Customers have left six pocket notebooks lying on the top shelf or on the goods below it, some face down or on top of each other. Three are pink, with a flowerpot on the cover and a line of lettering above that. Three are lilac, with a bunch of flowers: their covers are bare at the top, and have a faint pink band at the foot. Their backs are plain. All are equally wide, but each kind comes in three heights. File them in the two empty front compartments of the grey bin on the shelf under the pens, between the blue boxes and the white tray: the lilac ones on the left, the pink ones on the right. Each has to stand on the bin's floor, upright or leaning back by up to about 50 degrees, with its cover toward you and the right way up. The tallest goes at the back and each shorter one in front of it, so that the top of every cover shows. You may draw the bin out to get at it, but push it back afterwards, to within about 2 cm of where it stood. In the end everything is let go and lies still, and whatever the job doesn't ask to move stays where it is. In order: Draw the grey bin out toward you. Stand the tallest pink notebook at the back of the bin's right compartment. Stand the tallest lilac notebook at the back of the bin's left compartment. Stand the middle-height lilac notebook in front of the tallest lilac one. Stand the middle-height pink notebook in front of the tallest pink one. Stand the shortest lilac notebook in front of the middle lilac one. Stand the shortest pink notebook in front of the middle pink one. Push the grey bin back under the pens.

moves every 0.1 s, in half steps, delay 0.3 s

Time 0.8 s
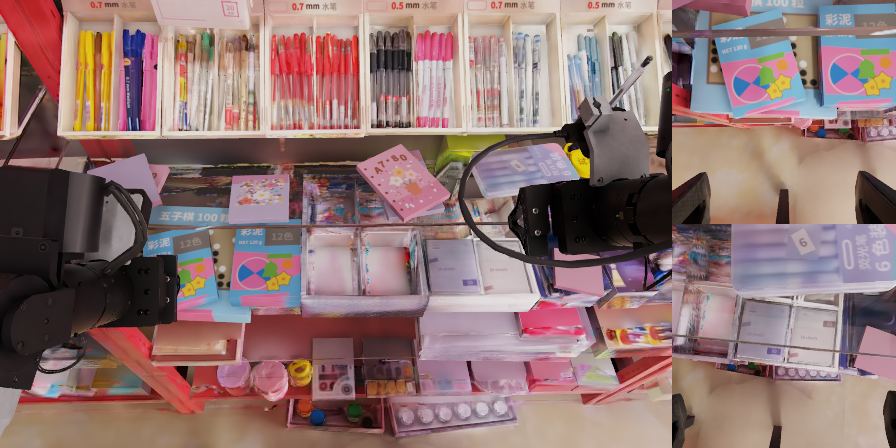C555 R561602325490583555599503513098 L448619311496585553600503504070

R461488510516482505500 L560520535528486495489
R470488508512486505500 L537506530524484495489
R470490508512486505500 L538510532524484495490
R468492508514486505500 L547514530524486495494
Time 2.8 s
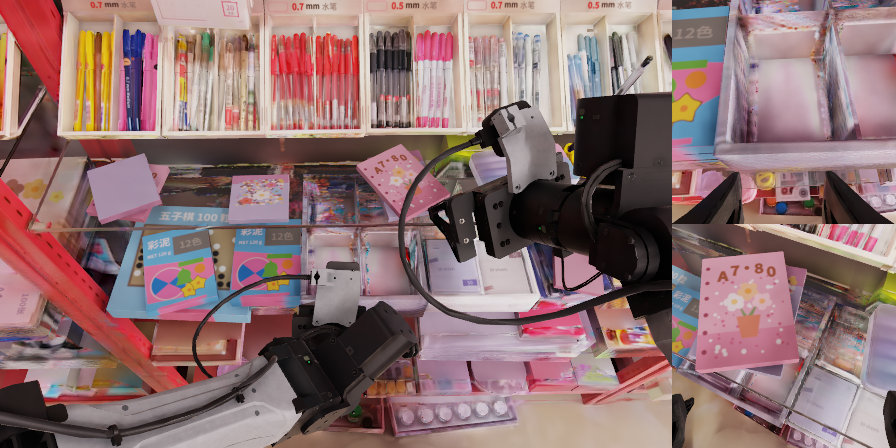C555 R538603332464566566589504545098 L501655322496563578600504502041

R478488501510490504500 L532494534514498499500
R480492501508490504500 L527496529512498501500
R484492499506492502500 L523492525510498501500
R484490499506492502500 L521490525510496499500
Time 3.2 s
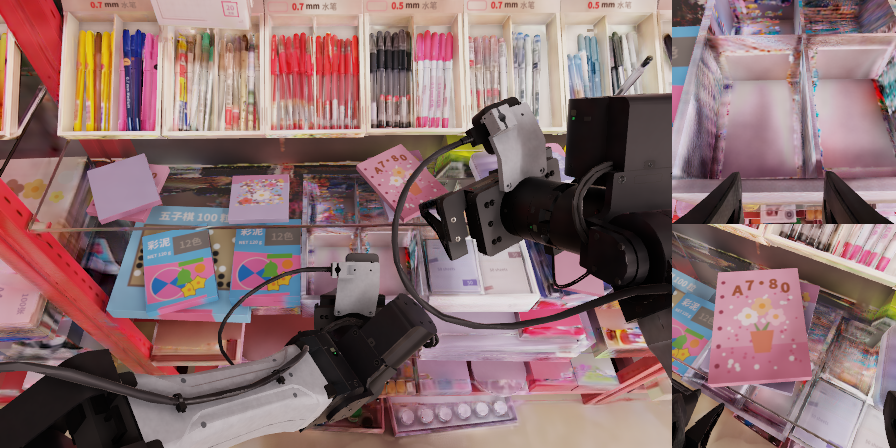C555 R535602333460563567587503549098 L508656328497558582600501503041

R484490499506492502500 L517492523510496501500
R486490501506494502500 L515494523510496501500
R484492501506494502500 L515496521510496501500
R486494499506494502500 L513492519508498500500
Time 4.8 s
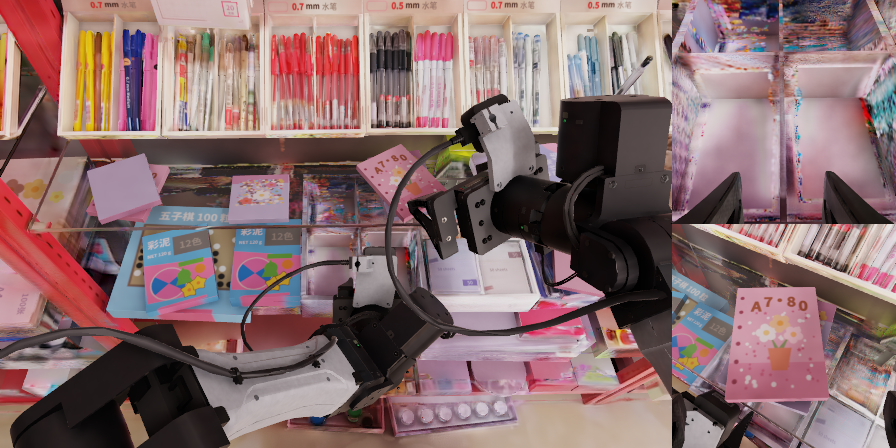C555 R532600333456559568585502553098 L513657333496553585600502504041

L505510526496504498500
L509520553492506496500
L509526567492506496500
L504528570492504496500
L505530552494504498500
L506530538494506498500
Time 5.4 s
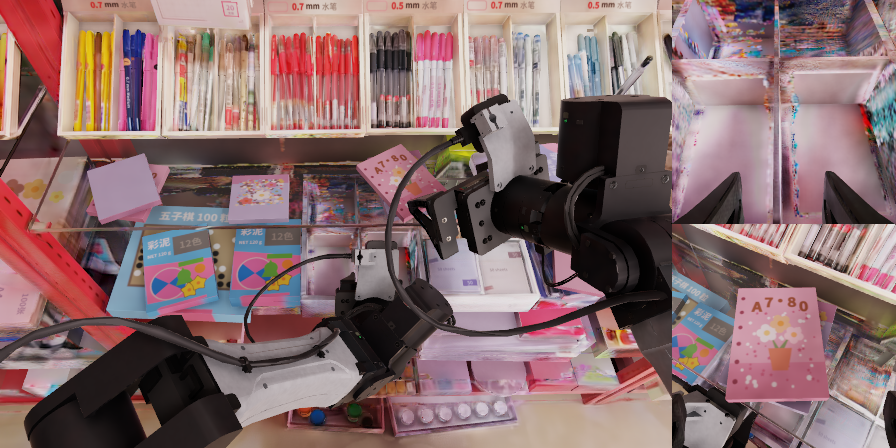C555 R532600333456559568585502553098 L513659339495554584600502504041

L503520520496504498500
L499510510498502498500
L502500506500502498494
L504500504500502498494
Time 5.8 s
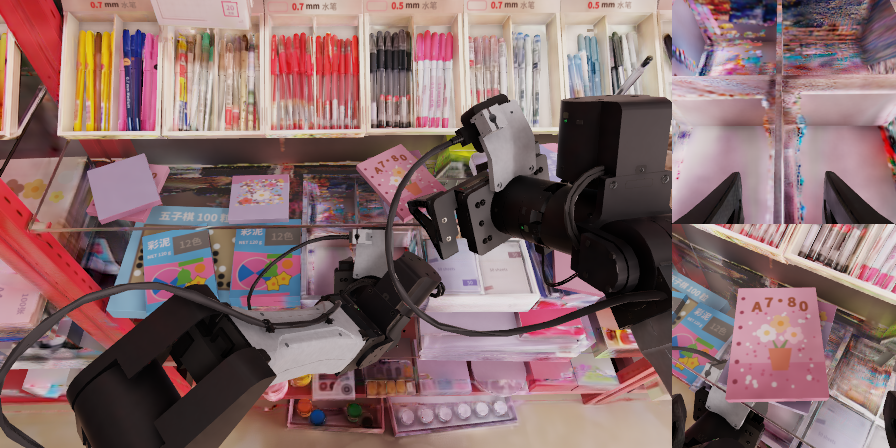C555 R532600333456559568585502553098 L513664346495556583600503505041

L502500504498502498489
L502502502498502498489
L502502502498502498489
L500504500498502498489
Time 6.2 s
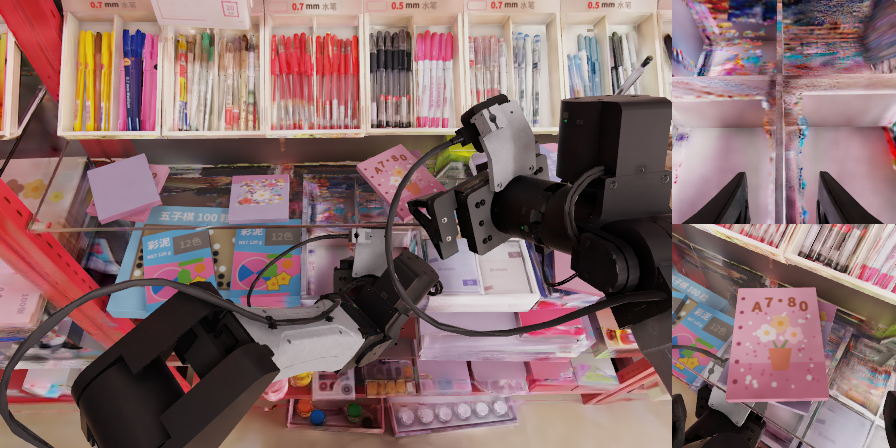C555 R532600333456559568585502553098 L513663347495555583600503504031

L500504500498502498489
L500504500498500498490
L500504500498500500493
L500502498500500500495
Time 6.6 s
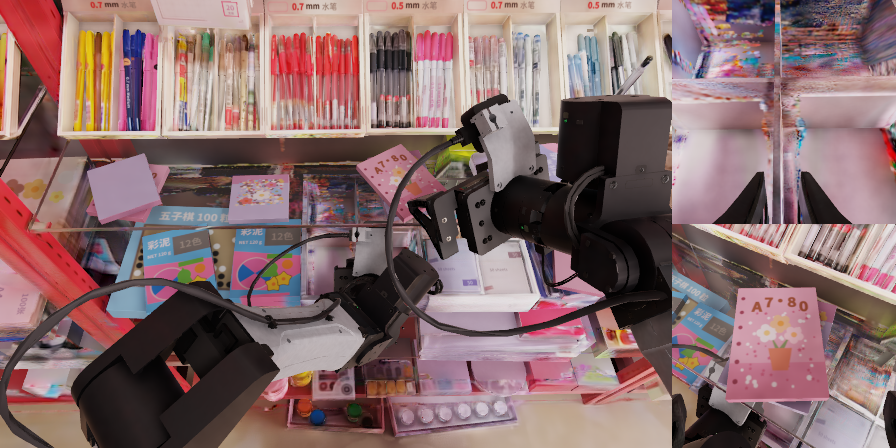C555 R532600333456559568585502553098 L513663347496556583600502504014

L500502498500500500495
hold
L502502498
L502502498
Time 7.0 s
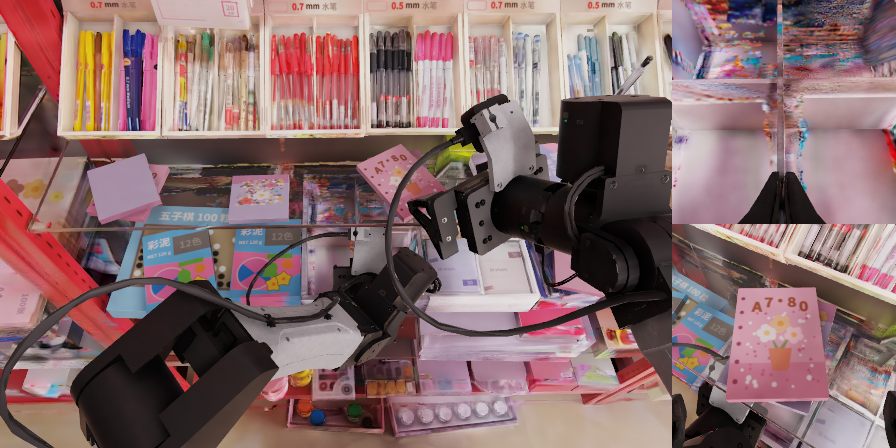C555 R532600333456559568585502553098 L513663347495556583600502504004

L496510470496500502504
L491518445494500504500
L487520445494498504500
L485520431492500508500
L488518429492500508500
L485518439492500508500
L485518441492500508500
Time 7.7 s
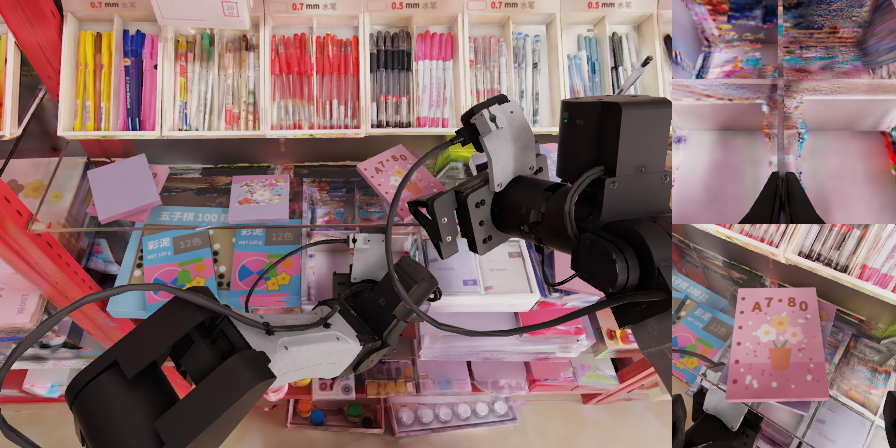C555 R532600333456559568585502553098 L513663343496555584600500505004

L483516447492500508500
L483518445492500508500
L483516449490500507500
L488508451494500506500
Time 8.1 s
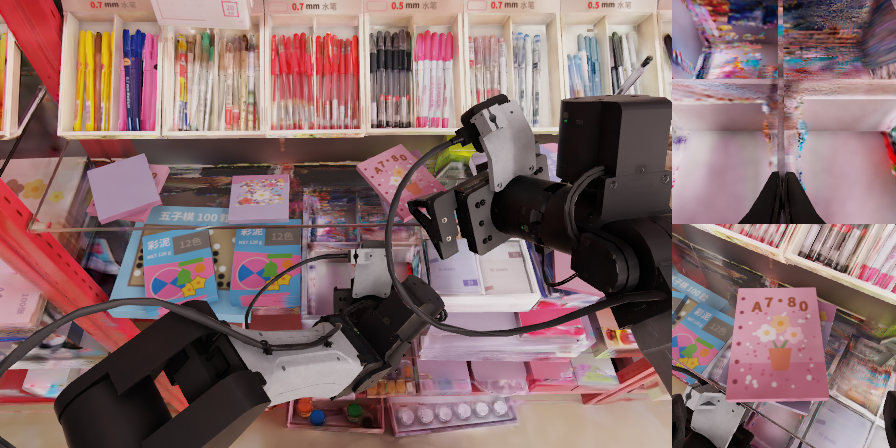C555 R532600333456559568585502553098 L513663338496554584600500505004

L496500452496500504500
L494500458
L494500468
L491500476
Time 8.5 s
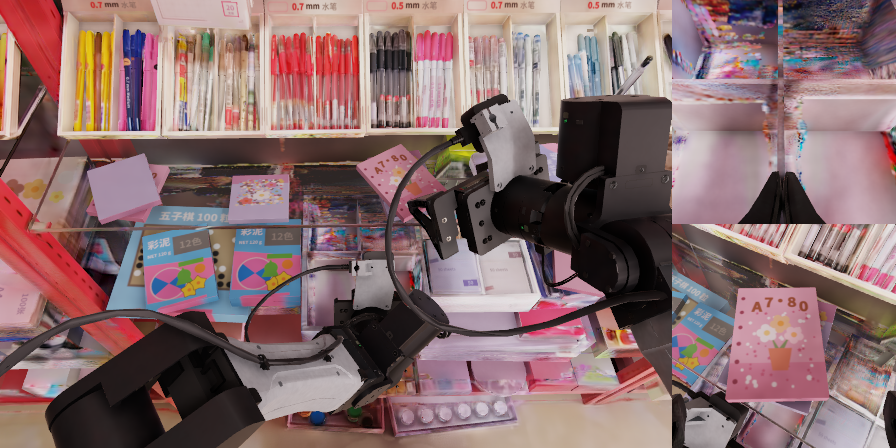C555 R532600333456559568585502553098 L513663333496554584600500505004

L491500480
L491500480
L491500480
L491500486
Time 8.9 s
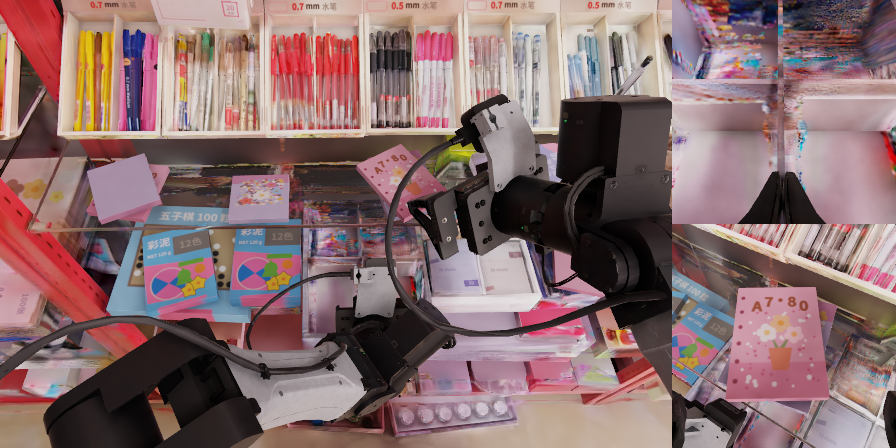C555 R532601333456559568585502553098 L514663332495554584600501505004

L492500492
L494500498
L494500500
L496502500
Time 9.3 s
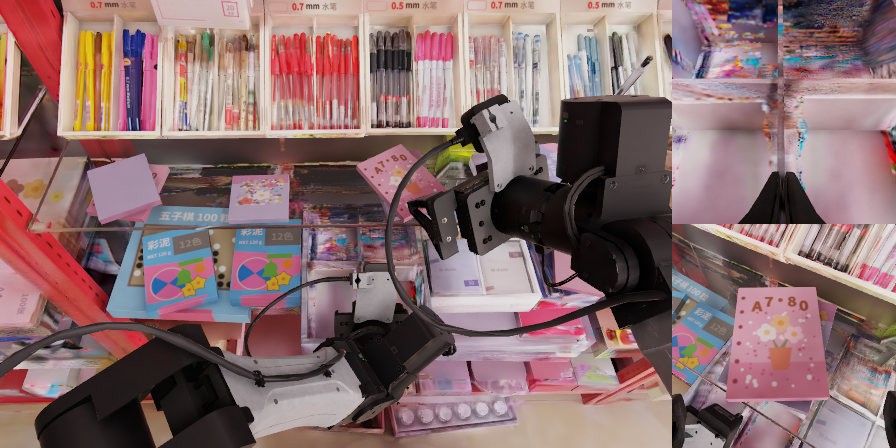C555 R532601333456559568585502553098 L513663329496556583600501504004

L496502500
L496502502
L496502502
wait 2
R492514510 L498502500500500502526
R483528519 L498502500500500502526
R479534523 L502478494502500498516
R483526525 L507458488504500494500
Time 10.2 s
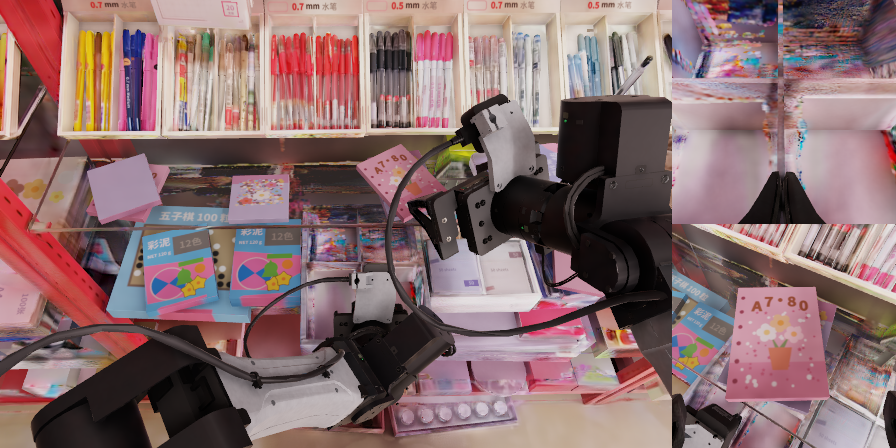C555 R532601333456559568585502553098 L513664329495556582600502504013

R489510523504502504500 L507448484504500494500
R491500522506502504500 L511448485504498494500
R491496520506502504500 L508458492504496494500
R489504517504502504500 L510468501504494492500
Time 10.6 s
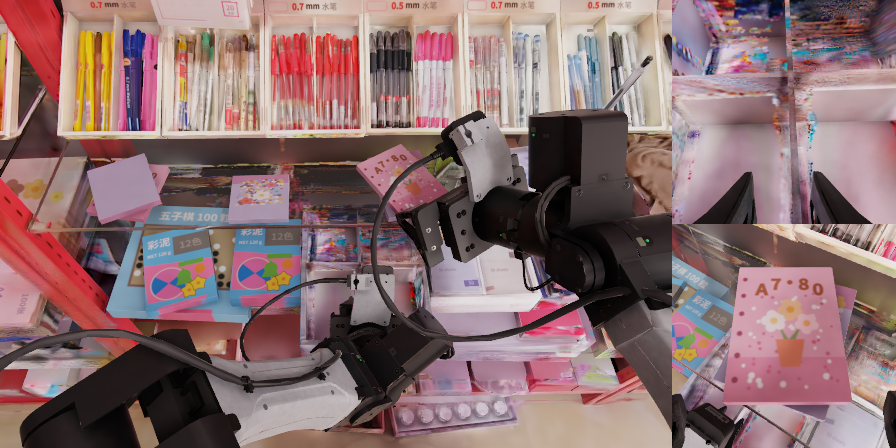C555 R529608335457562565584502554098 L512661326495557582600505502029

R491506516504502504500 L512472507507494488500
R491510516504502504500 L514472509509494486500
R493504514504502504500 L517470511509494486500
R493502514504502504500 L517470511509494484500
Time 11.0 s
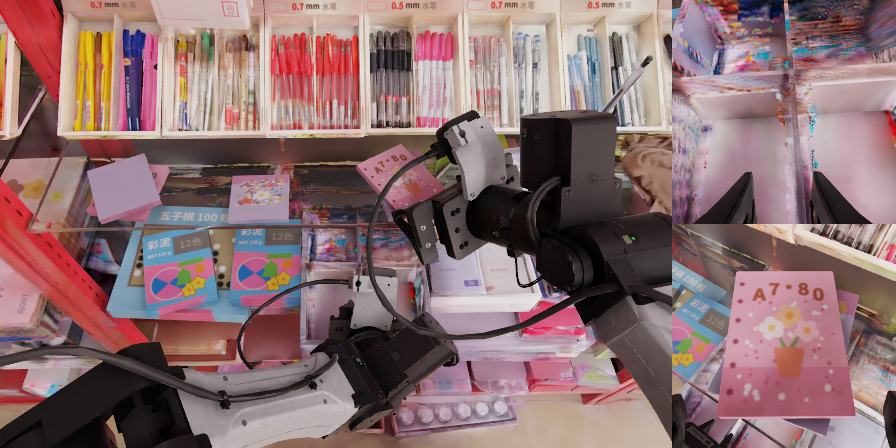C555 R528609336456561566584502554098 L511660324494559581600508501029

R493502514504502504500 L517470511511494485500
R493508514 L516474509509496486500
R493506512 L512480509506498490500
R494500510 L508488506504498492500
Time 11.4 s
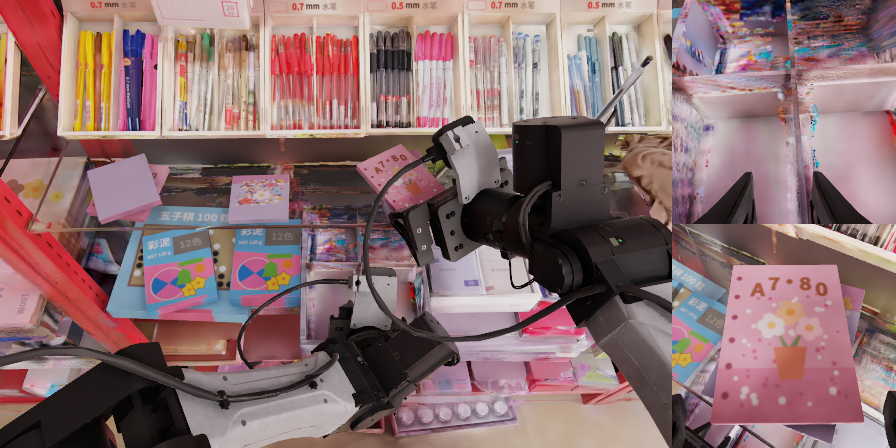C555 R528611337456561566584502554098 L511658324494558581600507503029

R496494510 L506494504
R496492510
R498492508
R498494508
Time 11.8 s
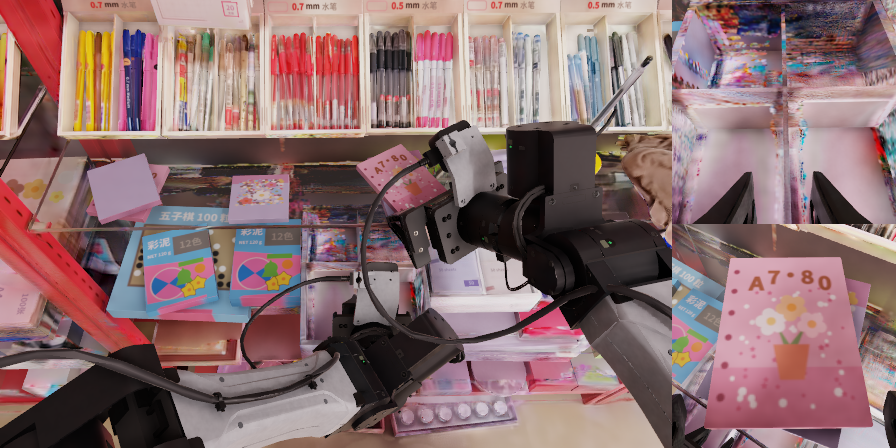C555 R527613337456561566584503554098 L513656325495556583600502504029

R498496506
R498498504
hold
hold
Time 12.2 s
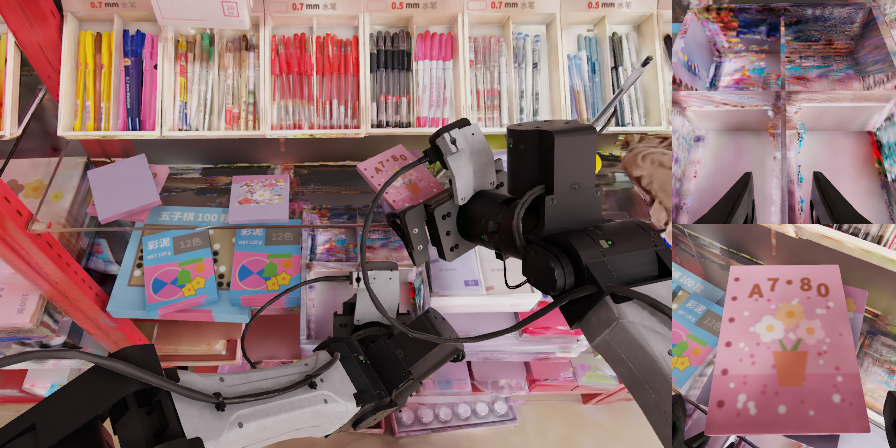C555 R527612338456560567585503553098 L513656325496556583600501504029

hold
hold
R500500500500500500494
R500500500500500500494
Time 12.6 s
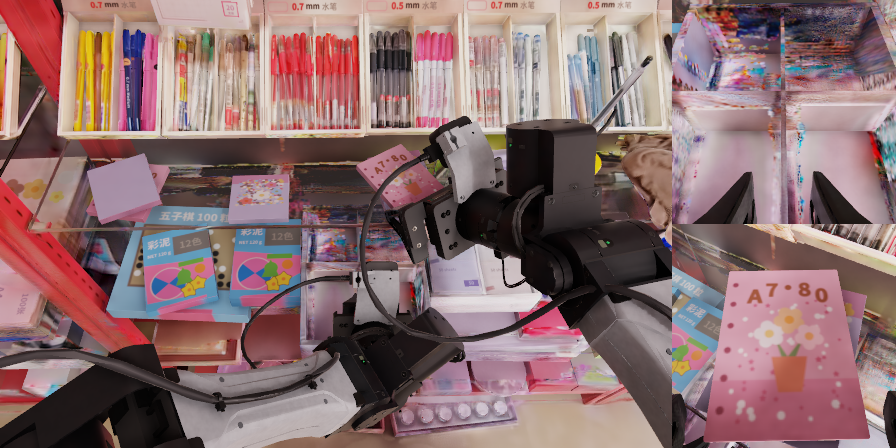C555 R527612338456560567585503553098 L513656325496556583600501504029

R500502500500500500489
R500500500500500500489
R500500500500500500489
R500500500500500500489
R500500500500500500489
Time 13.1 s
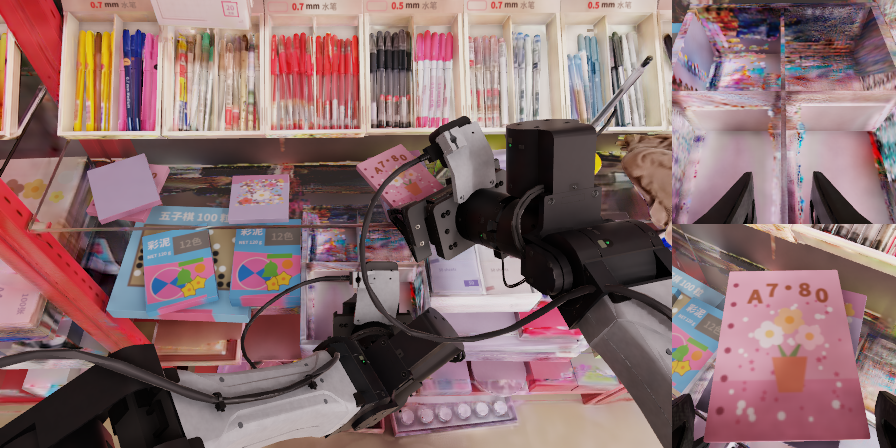C555 R527612338456560567585503553085 L513656325496556583600501504029

R500500500500500500489
R500500500500500500489
R500500500500500500494
R500500500500500500494
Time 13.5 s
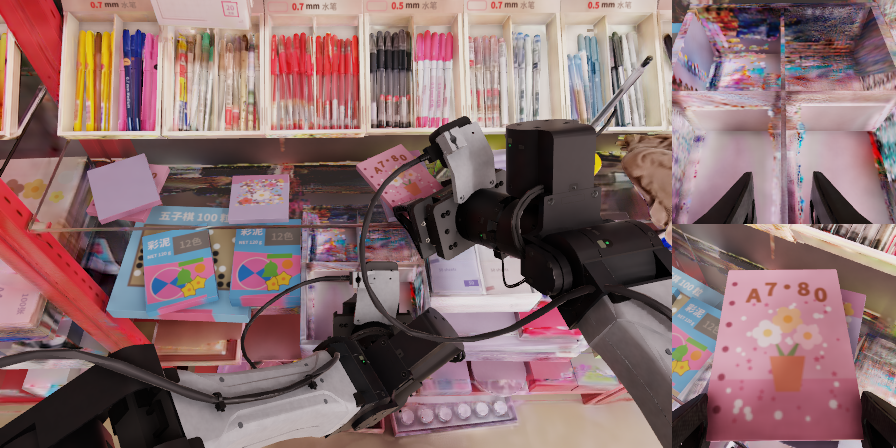C555 R527612338456560567585503553074 L513656325496556583600501504029

R501478490498500500494 L473482487489502489540
R503456480496500500504 L445462473475506477540
R505436476498500498500 L424442458466508466540
R505422478502502498500 L412438454462506462530
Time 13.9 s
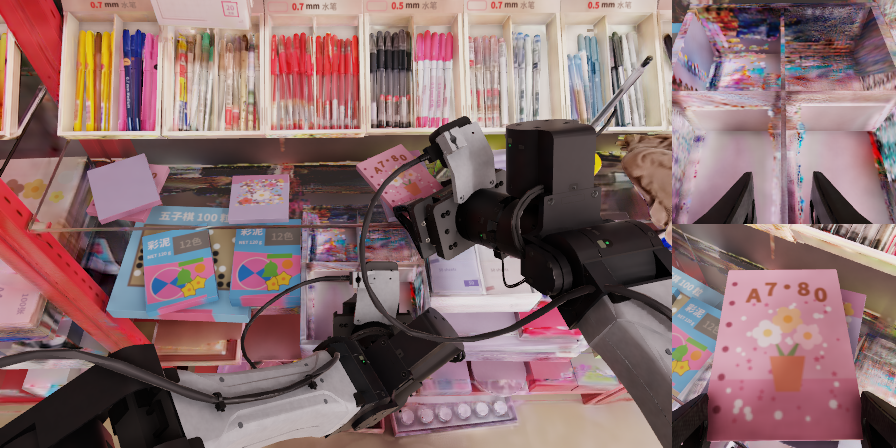C555 R527612338456560567585503553074 L513656325496556583600501504039

R505444470 L428454452462508466519
R506472460500506498500 L442474449459512472505
R506490454498506496500 L454486454463512476500
R507490442504508498500 L456476454463514474500
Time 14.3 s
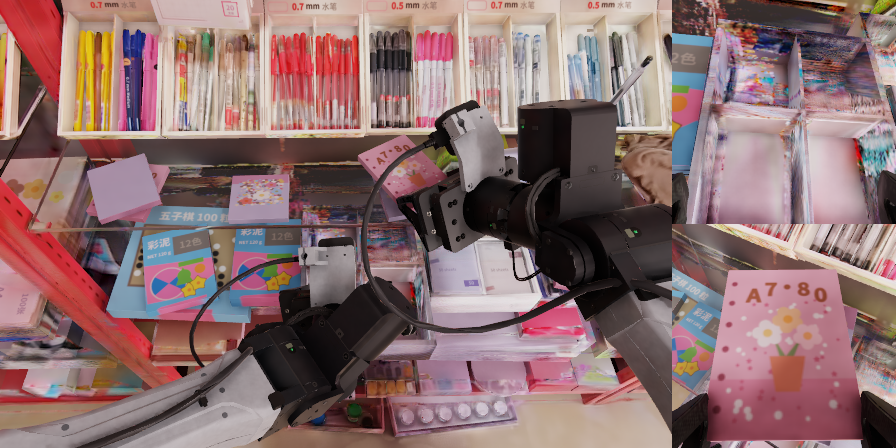C555 R527604336456560567585503553074 L501638322511563577598478503097

R507494434506510498500 L458460454465514470500
R507496436506510498500 L466454458469514470500
R505488446514514499500 L468452454472516469500
R504484456520516501500 L466456452471518471500
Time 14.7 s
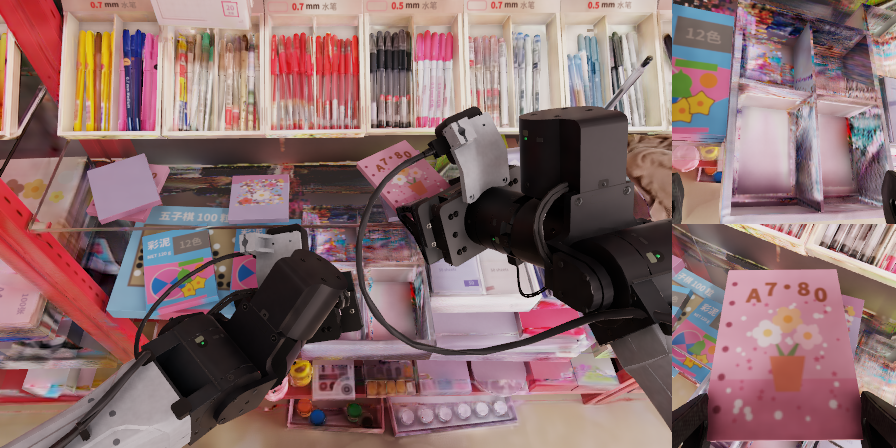C555 R526604328458561568586501552074 L492633317522571566594466505098

R504484464522518501500 L466458454471516471500
R495484472526520505500 L468450454474516469500
R487486477530522507500 L470446452474518467500
R483492481528520509500 L472450453476518469500
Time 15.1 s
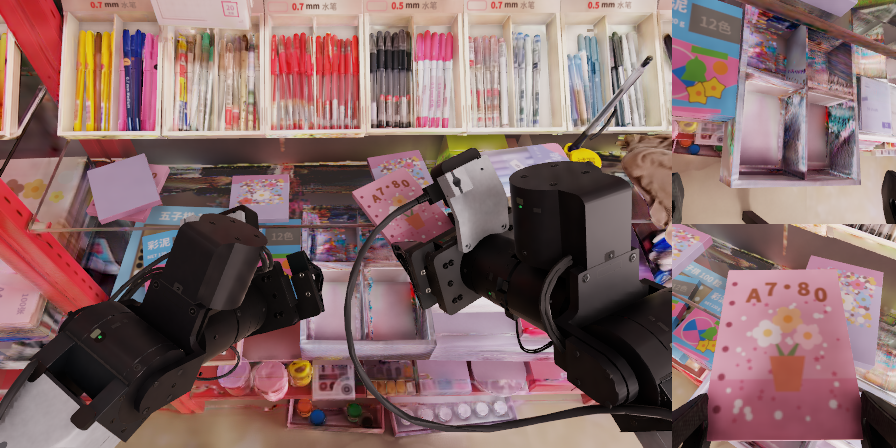C555 R524605319460558571586498551074 L485624314533573560588453509098

R481496483529522511500 L472446451474518467500
R475494487531524514500 L475444447474520463500
R473494487529522515500 L476450451474518463500
R474492491529524517500 L476456461478516469500
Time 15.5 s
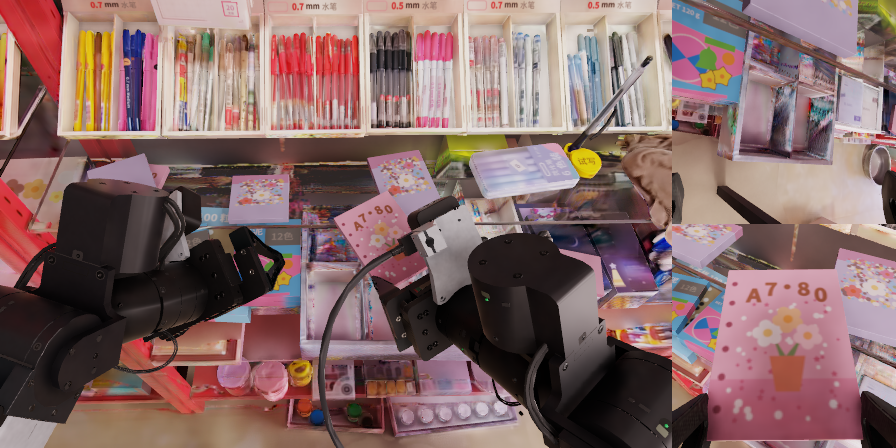C555 R518609311461551577587493548074 L475613310544573552579441515098

R476490493529524517500 L471456471483514475500
R472492491529524517500 L461450482489510477500
R484484497523520517500 L477464483493510482500
R480488495523522519500 L487486485496508496500
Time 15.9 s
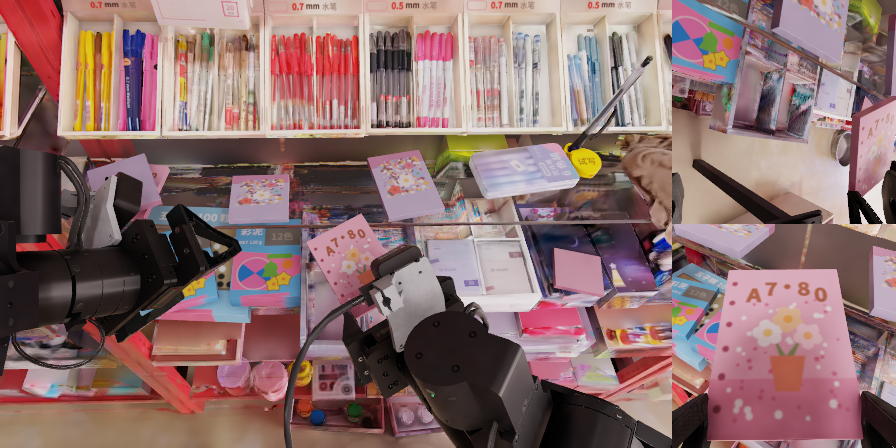C555 R510615305462543582588489547074 L466604308553571546571433523098

R473494487525522521500 L493502490498504508500
R469498482523518519500 L488504499499500512500
R465504478523518517500 L498518504501496518500
R467504480523520519500 L514534505503494524500
